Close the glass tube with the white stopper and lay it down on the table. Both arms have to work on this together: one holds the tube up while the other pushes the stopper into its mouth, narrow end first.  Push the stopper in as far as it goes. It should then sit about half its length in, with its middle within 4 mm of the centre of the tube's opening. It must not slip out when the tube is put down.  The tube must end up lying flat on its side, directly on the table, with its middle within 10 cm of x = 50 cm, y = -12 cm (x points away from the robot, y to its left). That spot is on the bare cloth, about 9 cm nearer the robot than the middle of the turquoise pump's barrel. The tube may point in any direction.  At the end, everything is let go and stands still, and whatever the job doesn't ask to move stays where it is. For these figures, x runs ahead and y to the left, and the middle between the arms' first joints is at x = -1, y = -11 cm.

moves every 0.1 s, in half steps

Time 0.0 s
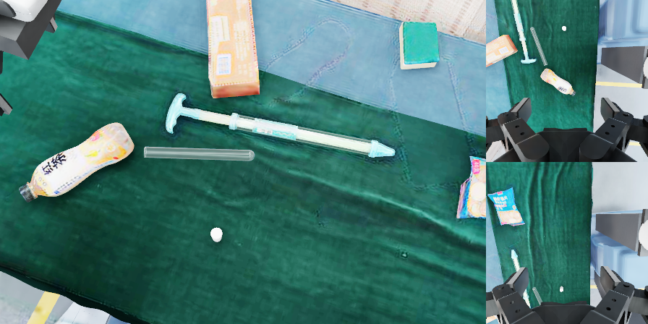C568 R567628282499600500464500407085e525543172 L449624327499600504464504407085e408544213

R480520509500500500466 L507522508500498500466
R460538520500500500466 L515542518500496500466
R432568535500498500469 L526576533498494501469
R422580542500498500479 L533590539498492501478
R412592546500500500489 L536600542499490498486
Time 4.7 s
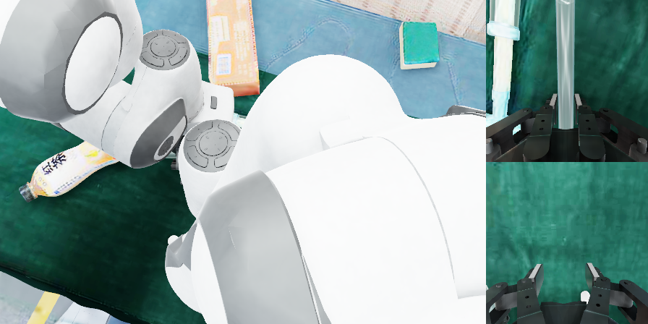C568 R491737319500600499468499405051e520578273 L475748358499600500496500400019e452586316

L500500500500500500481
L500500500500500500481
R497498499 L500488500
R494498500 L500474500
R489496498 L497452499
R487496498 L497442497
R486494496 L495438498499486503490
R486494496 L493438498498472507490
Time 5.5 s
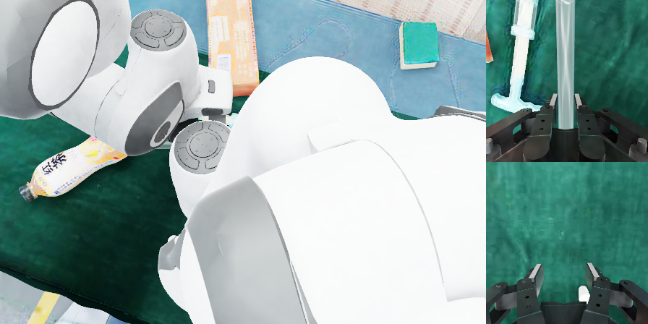C568 R488737319500600500469500405051e518578273 L474736359498600500504500400019e451577311

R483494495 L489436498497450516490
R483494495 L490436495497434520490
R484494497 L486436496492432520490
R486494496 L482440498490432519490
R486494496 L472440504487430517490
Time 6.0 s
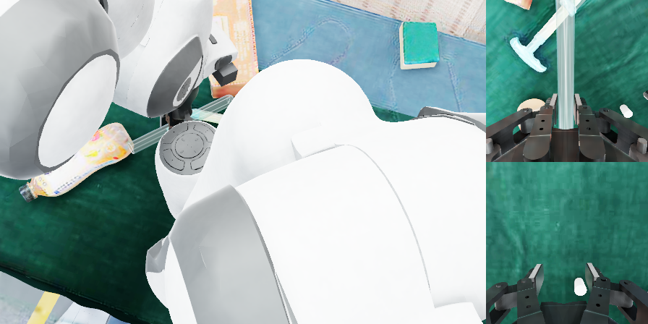C568 R484736318500600500469500405051e516577272 L470720358485598488560500420019e457566300

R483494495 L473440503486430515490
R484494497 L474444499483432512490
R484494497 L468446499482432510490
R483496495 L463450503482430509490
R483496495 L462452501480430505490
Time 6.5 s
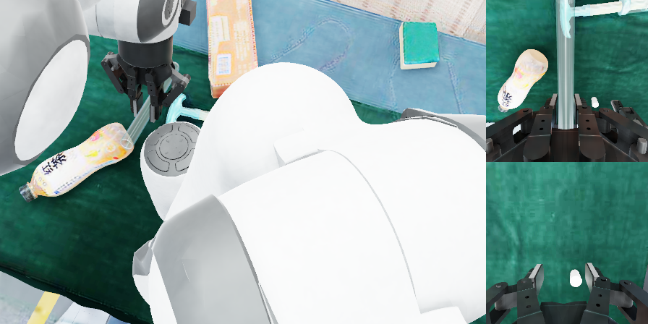C568 R481735318500600500469500405051e515577272 L463708358489594468595501468019e454562298

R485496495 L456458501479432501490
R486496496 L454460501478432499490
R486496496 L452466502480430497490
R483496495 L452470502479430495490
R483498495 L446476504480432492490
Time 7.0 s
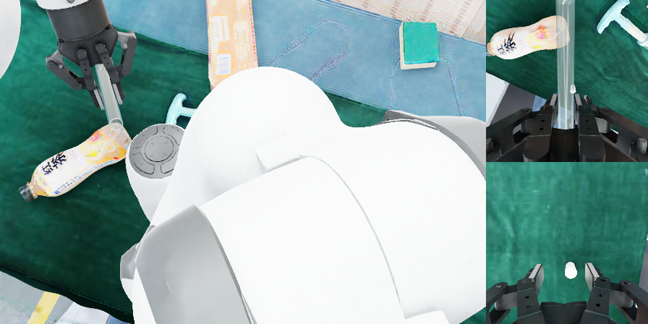C568 R476735317500600500469500405051e512577271 L449698359520585452592500539019e442561303

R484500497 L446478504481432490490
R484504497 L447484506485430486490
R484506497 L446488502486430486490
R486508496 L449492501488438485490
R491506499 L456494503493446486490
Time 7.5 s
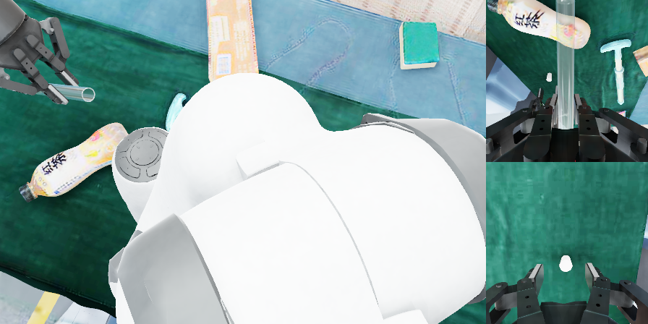C568 R472736316500600500469500405051e510578271 L434695360557575465552500585019e429560306

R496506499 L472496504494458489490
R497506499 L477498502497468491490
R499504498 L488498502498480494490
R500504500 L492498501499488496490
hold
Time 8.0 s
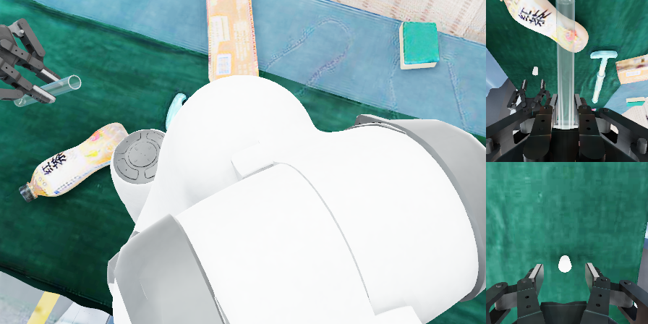C568 R472737316500600499469499405051e509579271 L429695361567571477532500595019e425560306

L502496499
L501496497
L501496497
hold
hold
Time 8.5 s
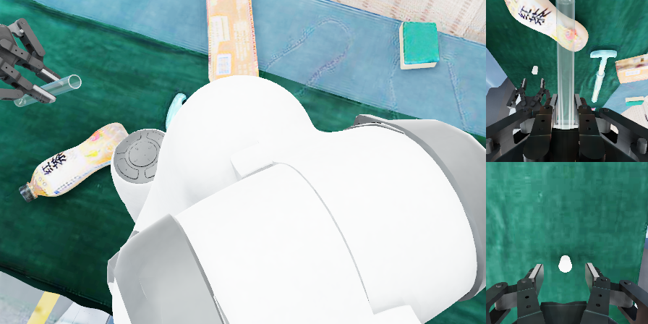C568 R472737316500600499468499405051e509580271 L430695361567571477532500595019e424560306

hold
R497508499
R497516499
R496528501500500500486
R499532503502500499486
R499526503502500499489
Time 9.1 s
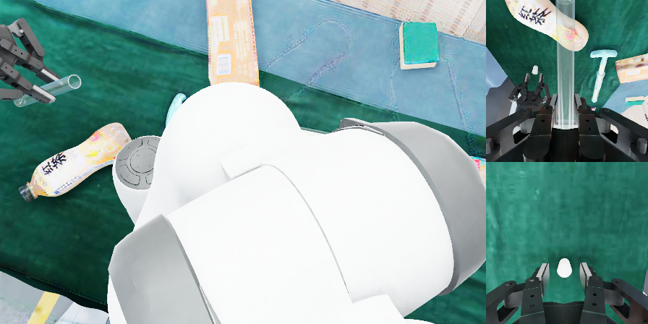C568 R472742316500600499469500405038e508584272 L429695361567570477532500595019e424560306

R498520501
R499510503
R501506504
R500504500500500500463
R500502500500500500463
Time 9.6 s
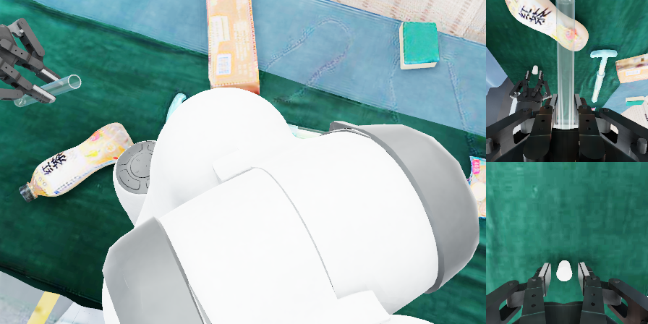C568 R471744316500600500469500405034e507586273 L429695361567570477532500595019e424560306

R500502500500500500466
R501502502500500500476
R500502500500500500483
R500502500500500500483
R514484497500500500483 L521500495
R527466493 L542500487
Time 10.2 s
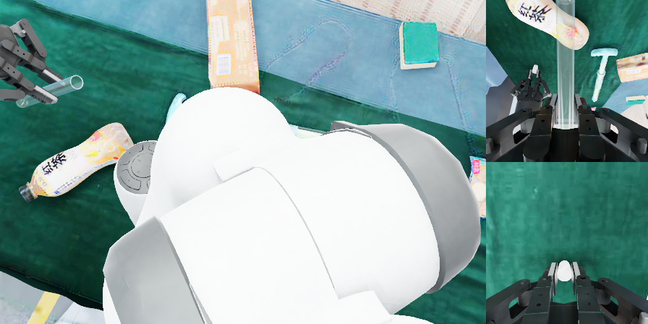C568 R473743316500600500469500405017e509584273 L432695360568570477532501595019e425559305

R549438489501480508490 L575504478
R559424486502462516490 L589506475
R572418487502446525490 L599508469
R573422491506436528490 L600510471
R543450495503460520490 L557508482
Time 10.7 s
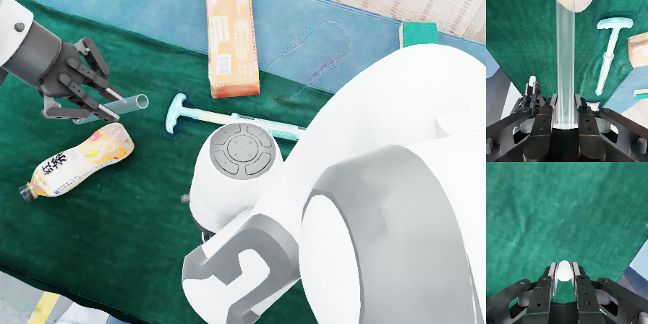C568 R489725314484599500508502400017e536571271 L455696353567570477532501595019e432555300

R539456497505462520490 L558510484
R513472495506468511490 L530504494
R540454499508466516490 L565510481
R539468497507470513490 L541508490
R546454503509462520490 L563514480
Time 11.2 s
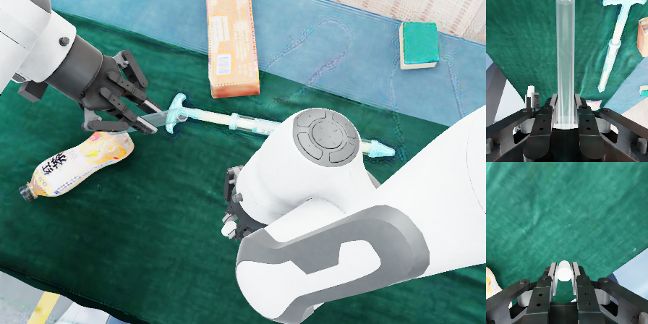C568 R497716315471596500538512408017e561569265 L468698349567570477532501595019e436555298

R535470503509468514490 L535510490
R542456504513464519490 L561516481
R530468500510468511490 L537510491
R550454510516460520490 L562522483
R569448516526444525490 L577530477
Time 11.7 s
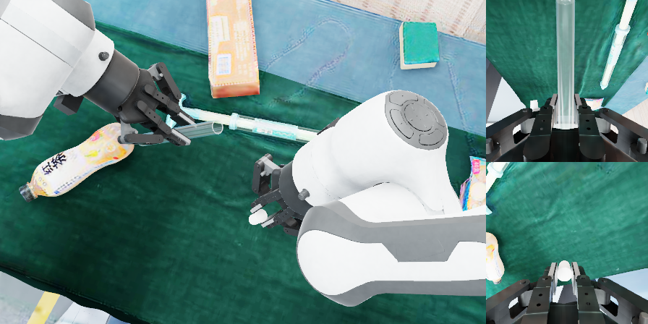C568 R508706318457590500564531430017e586575252 L481700344568570477532501595019e441556297

R582434528533438535490 L599544469
R595440530535438532490 L600552471
R566454532533446529490 L577552484
R550464540531454523490 L563552486
R530486538525466517490 L545546490
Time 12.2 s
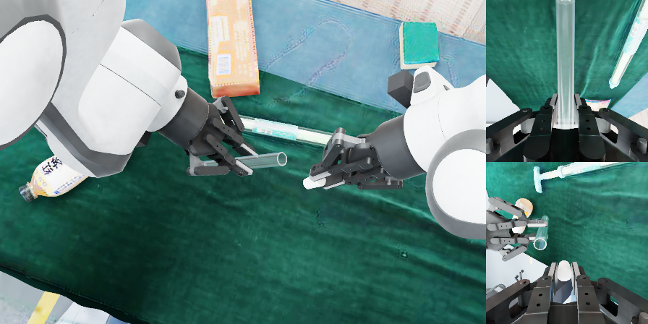C568 R528695327435576501574564480017e612596230 L503712337567570477532501595019e451563301

R520500533520474514490 L535540492
R500510519514482510490 L518526498
R490510508506488506490 L511518500
R493506498503494501490 L503510501
L501506502
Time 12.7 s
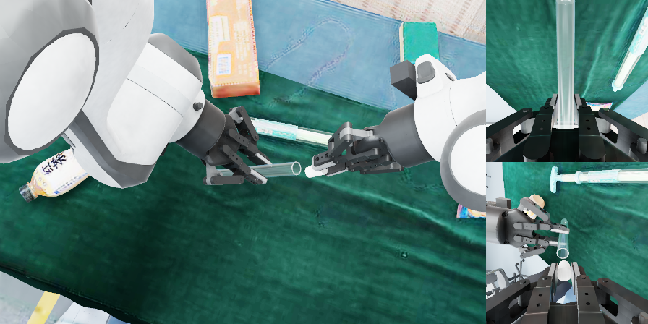C568 R528696331430571500571570494017e613605231 L507717337567570477532501595019e454567302

L498504501
hold
hold
hold
hold
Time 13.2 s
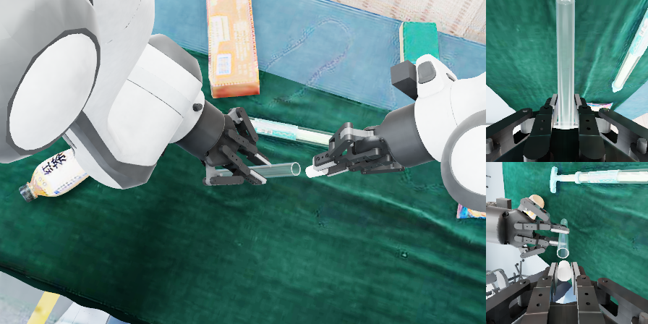C568 R528696331430571500571570495017e613605230 L507717337567570477532500595019e454567303

hold
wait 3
R495502504
R491506505
R488510508
R489512512
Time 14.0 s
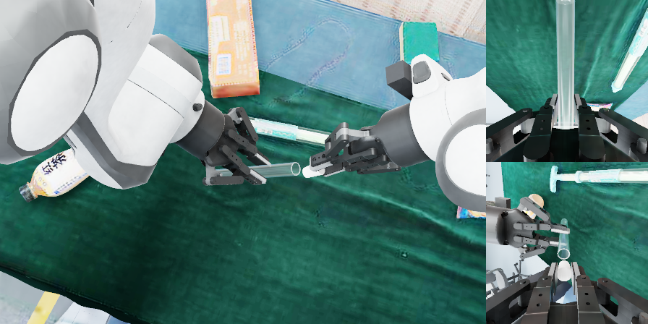C568 R527697331430572499572569495017e613605232 L507717337567571477532500595019e455567302

R489510512
R493508509
R491510505
R491512505
R489512506
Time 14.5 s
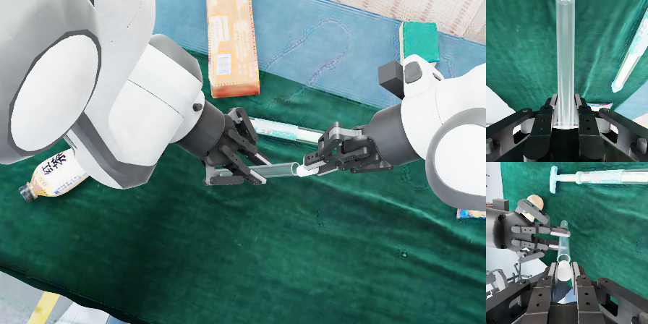C568 R525699332430572499572570495017e612606234 L507717337567571477532500595019e455567302

R490510508496506499490
R490510508492510501490
R493508509475528500490
R496506512458544500490
R495506510455554499490 L504498499
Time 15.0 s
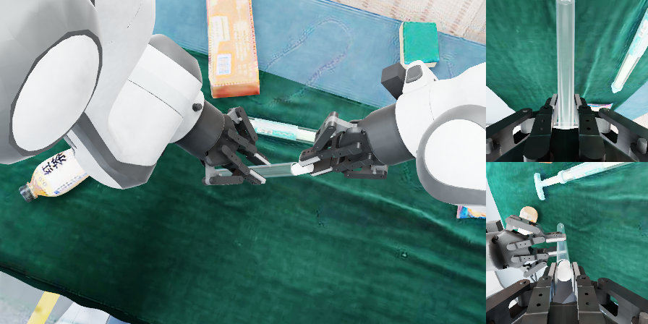C568 R524701334430572500566564461017e610603237 L507717337567571478531500595019e455568303

R493504509460558499490
R491508499473558503490
R490510497480556505490 L501500496
R490508497489540504490 L502500495
R489508500494524502490
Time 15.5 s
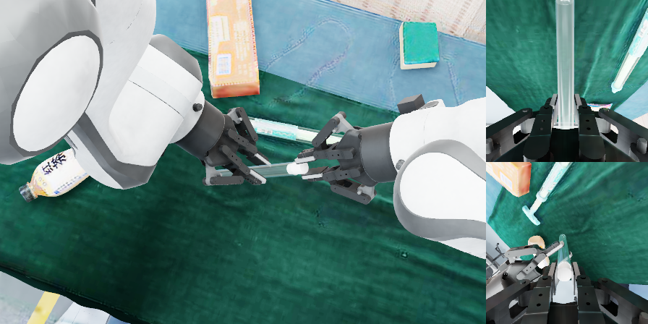C568 R522702333432571515539553425017e608596238 L507717337567571477532500595019e455568303

R489508504494522502490
R487508505494522502490
R484510503498514501490
R485512505 L504496499
R483512506501504502490 L506494500
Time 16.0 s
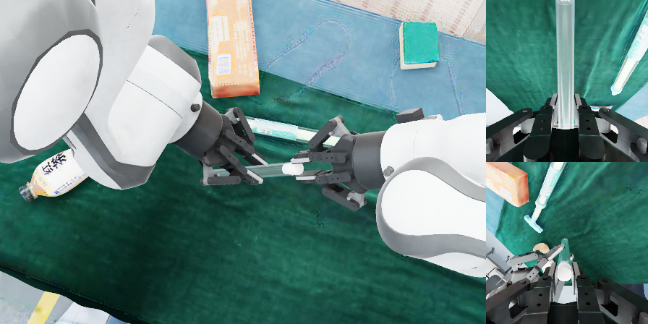C568 R520704333433571522529551419017e607594240 L505718337566572478531500595019e455568303

R483514506 L509492497
R500500500500500500490 L513492495
R500500500 L515490495
L516490497
R492504503 L508492499
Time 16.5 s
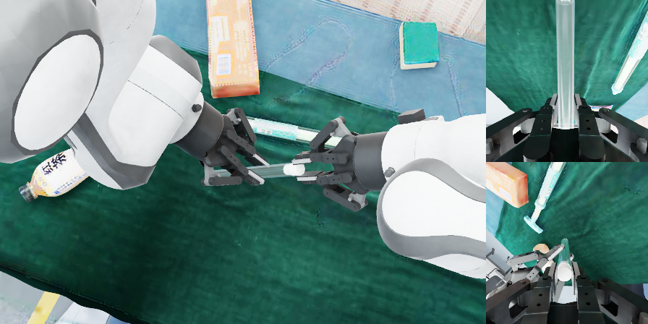C568 R521704333434572522529551419017e607594240 L506718337566571478532500595019e455568303

R492504503 L506492498
R492504503 L506492498
R492504503501502502530 L506492500
R495502504501502502530 L508492499
R499498503501502502530 L508492499
R503494501501500502520 L504496499
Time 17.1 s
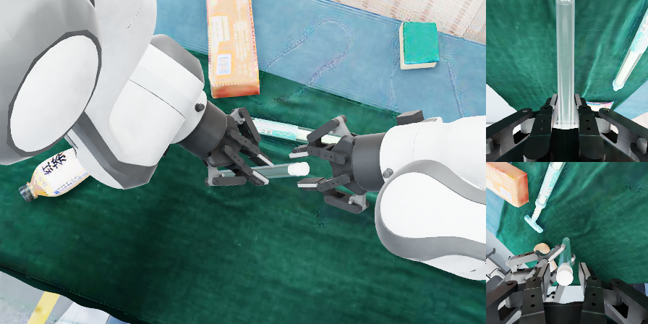C568 R520704333433571522528552419041e607594239 L508717336567570477532500595019e456568302

R526480495500500500511 L501516504507500514490
R542470487 L512530504511504526490
R566452477 L530548500516508541490
R574442470 L536560500519510548490
R575440472 L523566505523510553490
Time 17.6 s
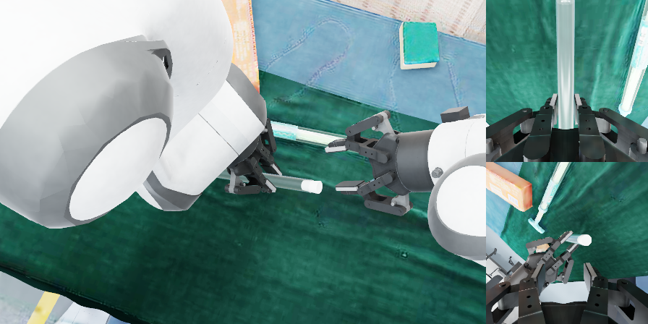C568 R534694329434571522528552419047e610588226 L512727336541590485538498593019e468572295

R567446474 L517564507520510552490
R548460481 L509564507520510552490
R537468485 L505566509520510552490
R524480489 L503558508515506537490
R514486493 L504548505510504522490
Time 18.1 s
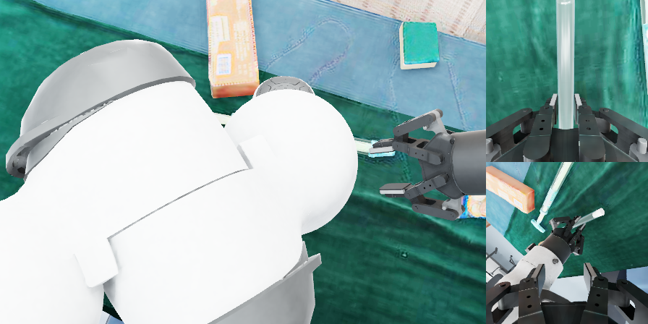C568 R545685325433571522528552419047e611584213 L515742336503600499546500589019e489587279

R505496496 L497534510502500506490
L496526512
L503518503
L504516501
L503508503
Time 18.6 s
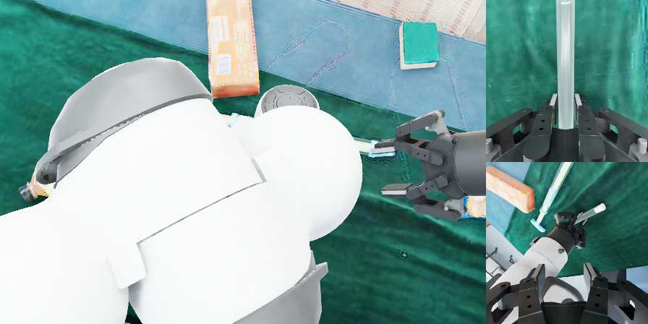C568 R545685325433571522528552419047e611584213 L514748337500600499545500589019e491593279

L503504503
hold
hold
hold
L501500502500502500528
L500498500500502500528
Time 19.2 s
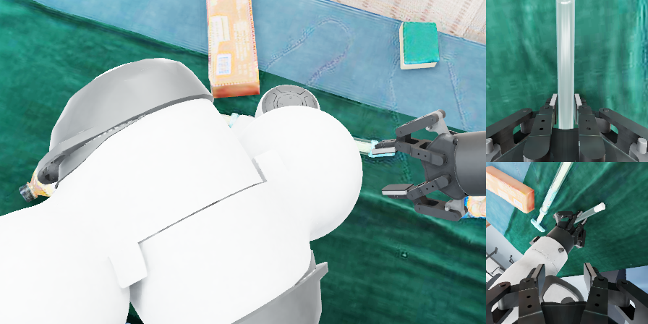C568 R546685325433571522528551419047e611584212 L514748337500600500546500589023e491593279

L500488500500500500528
L500480500500500500520
L498448501501500502512
L497424499
L498412494
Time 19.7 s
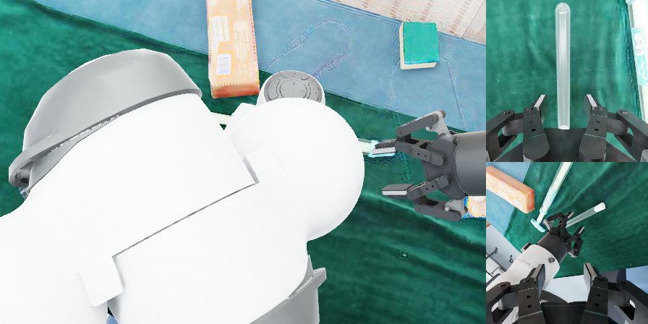C568 R546685325433571522528551419047e611584212 L515740338500600500546500589047e490587277

L495418493
L490448497
L495466498
L499488496
L497496497
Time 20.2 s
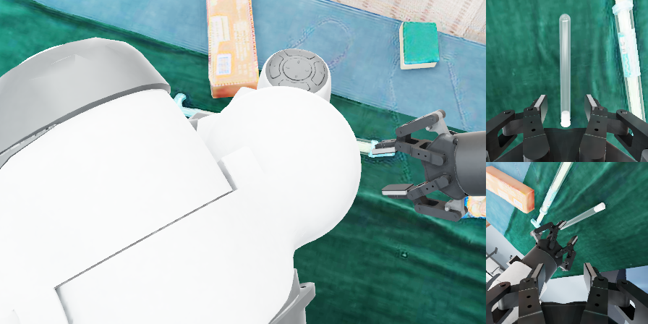C568 R546685325433571522528551419047e611584212 L515727337500600500546500589047e487577272

L497498499
hold
hold
hold
hold
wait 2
